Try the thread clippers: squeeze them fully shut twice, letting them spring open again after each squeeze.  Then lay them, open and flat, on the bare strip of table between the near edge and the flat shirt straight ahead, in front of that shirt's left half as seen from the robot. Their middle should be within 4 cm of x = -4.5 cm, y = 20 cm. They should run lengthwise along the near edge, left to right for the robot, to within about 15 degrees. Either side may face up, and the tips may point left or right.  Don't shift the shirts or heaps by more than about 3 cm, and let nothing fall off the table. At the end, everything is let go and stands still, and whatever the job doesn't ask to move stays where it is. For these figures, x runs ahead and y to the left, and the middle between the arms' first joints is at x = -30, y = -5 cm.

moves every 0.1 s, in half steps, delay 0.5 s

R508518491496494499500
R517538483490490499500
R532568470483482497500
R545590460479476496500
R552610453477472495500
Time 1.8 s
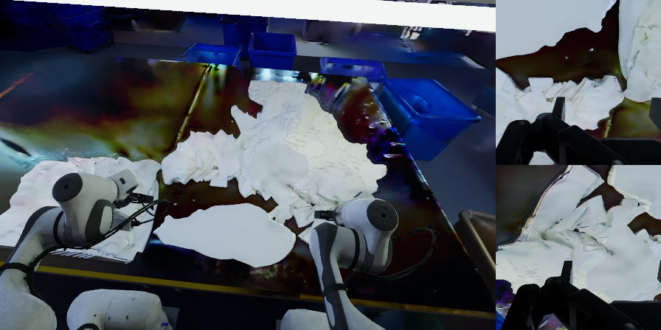C548 R587685355506587549401501510089e558641206 L408684370505587548401500511089e408643220

R556620448476470493500
R557626447476470493500
R557626447476470493500
R557628452477472495500
R557630455477472495500
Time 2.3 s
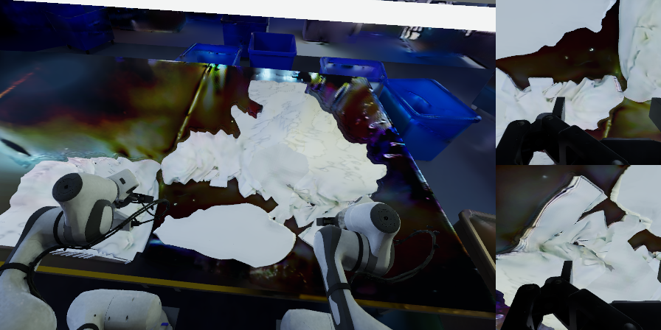C548 R592697350502591541400502501089e560640207 L408684370505587548401500511089e408643220

R556634460477472495500
R555636461477470495500
R553638462477470495500
R552642464476470493500
R549644467476470493500
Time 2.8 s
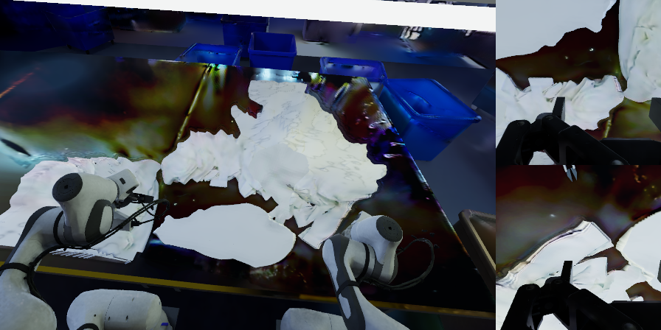C548 R601721340499596526401503484089e563635213 L408684370505587548401500511089e408643220

R546648470474470492500
R541640475476472493500
R534632482477474495500
R528612491482480496500
R530592498487488496500
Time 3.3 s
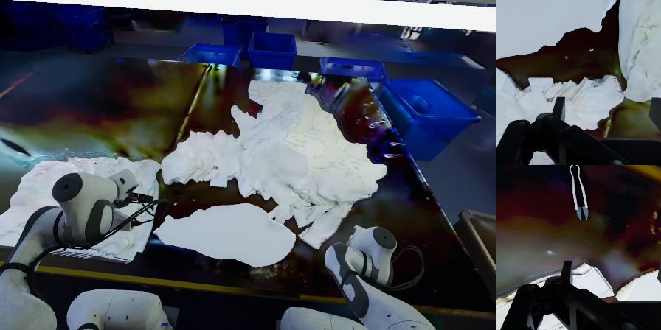C548 R609748332498599512406502466089e569623233 L408684370505587548401500511089e408643220

R528566505493492496500
R526548508496494496500
R520526508
R517512508
R513502510
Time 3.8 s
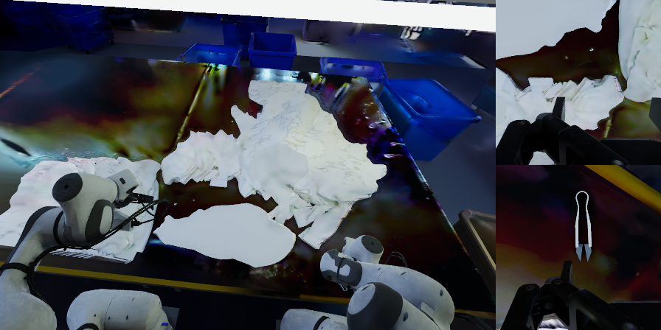C548 R611768328498600502410499456089e577616258 L408684370505587548401500511089e408643220

R511498511
R509496511
R509496511
R506496508
R504498504
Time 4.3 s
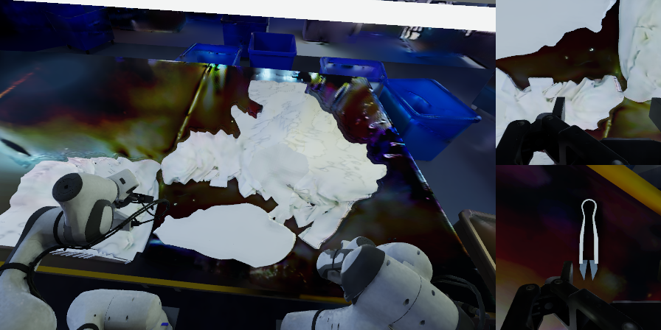C548 R613775327500600499411500454089e579616273 L408684370505587548401500511089e408643220

hold
hold
hold
hold
R504504501500500500460
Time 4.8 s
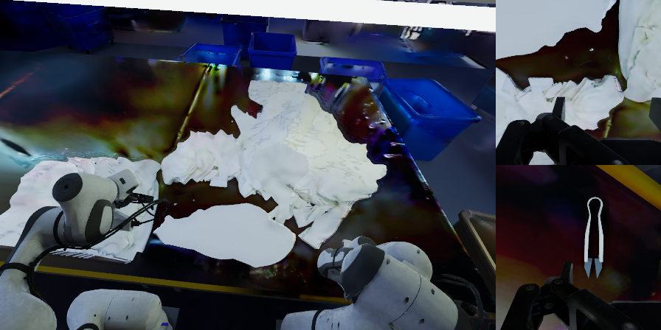C548 R614774328500600500411500454089e579616273 L408684370505587548401500511089e408643220

R509508503500500500460
R510508501500500500460
R511512500500500500468
R513514501499500499479
R511512500499500499489
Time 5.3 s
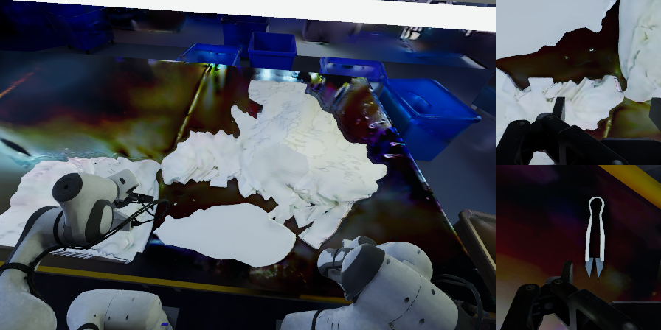C548 R615774328500600500411500454086e579616274 L408684370505587548401500511089e408643220

R511514500
R513516501
R511514500
R511516500
R510516498
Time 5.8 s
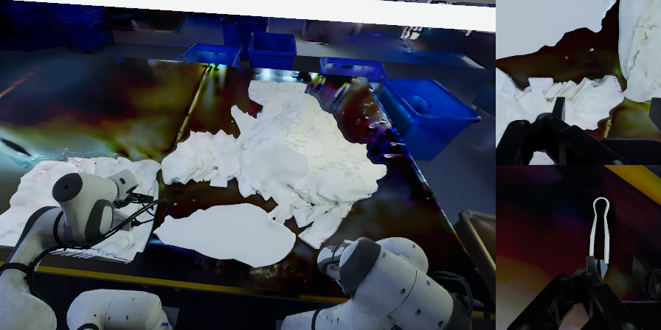C548 R616776329500600501411500454043e579617278 L408684370505587548401500511089e408643220

R507514501
R503516503
R501518504
R500516503
R503518500
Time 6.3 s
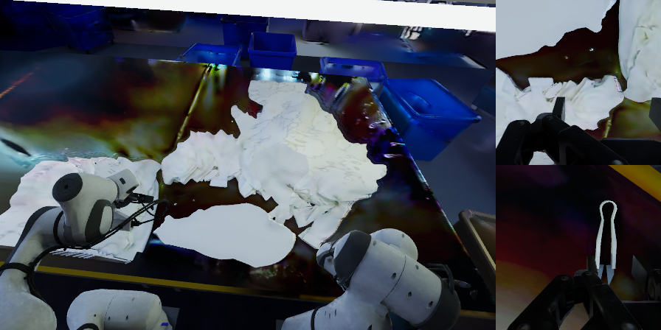C548 R618778329500600501411500454044e578618284 L408684370505587548401500511089e408643220

R504520499
R506518497
R504516499
R504512499
R503508500
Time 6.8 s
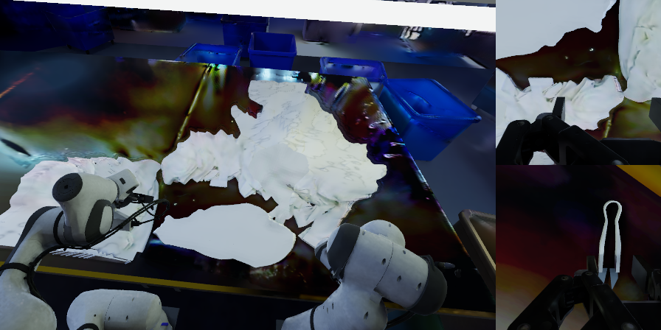C548 R618781329500600501411501454044e577619290 L408684370505587548401500511089e408643220

R503504500
hold
hold
hold
hold
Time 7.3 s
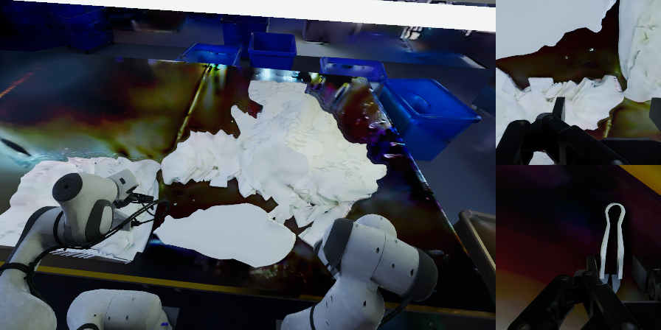C548 R618783329501600500411500454044e577621294 L408684370505587548401500511089e408643220

hold
hold
hold
hold
R497500500500498500460
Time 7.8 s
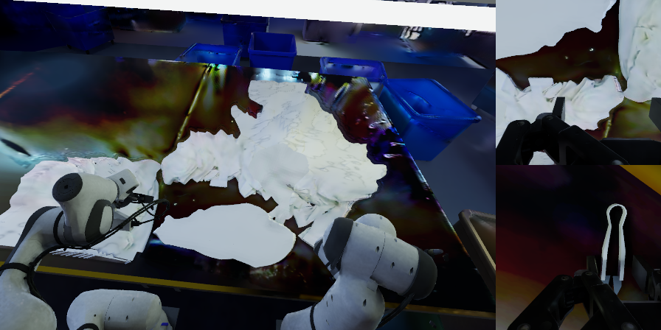C548 R619783329500600500411500454044e577621295 L408684370505587548401500511089e408643220

R497498500500498500460
R500498500500500500460
R500498500500500500469
R499498499500500500479
R499500499500500500484
